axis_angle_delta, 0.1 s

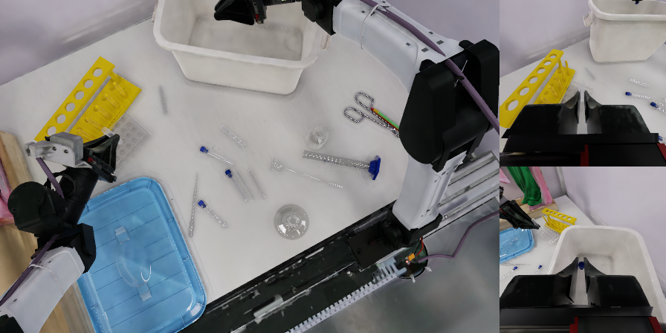R 540 -170 213, 49 85 -19, 86 -50 -5, 11. L 453 140 110, 72 -68 -13, -69 -73 4, 10. Camera 141 -27 741, 19 -9 -98, -47 -88 -1

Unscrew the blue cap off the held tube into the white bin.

right position: 0.0 0.0 0.3; rotation: -0.28 -0.91 0.32 1.5; gripper: 0.0
left position: 2.1 2.1 -0.1; rotation: 0.00 -0.23 0.97 8.6; gripper: 0.0
